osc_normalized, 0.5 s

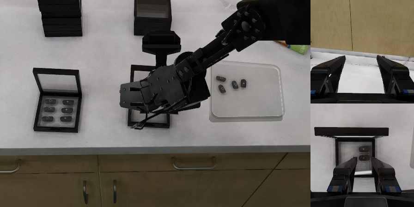R 423 -159 28, 45 -16 -88, -21 -98 8, 30. L 292 313 487, 99 7 10, 7 -100 -2, 65. Camera 1 0 701, 53 -19 -83, -21 -97 9

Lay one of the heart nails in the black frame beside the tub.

[-0.050, 0.009, 0.094, -0.002, 0.003, -0.015, 0.19, 0.000, 0.000, 0.000, 0.000, 0.000, 0.000, -1.00]
